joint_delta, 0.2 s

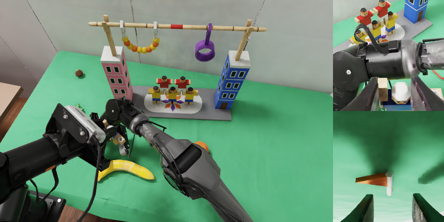R joints 56 157 -136 39 60 102, 221 252 26, -32 56 -76, -88 -48 1, 33. L joints -76 51 -36 57 48 -76, 193 110 281, 74 -43 -53, -49 -87 2, 26. Camera 10 -66 724, 49 11 -86, 21 -98 0

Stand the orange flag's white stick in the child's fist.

R510510490493483510499 L500500500500500500474
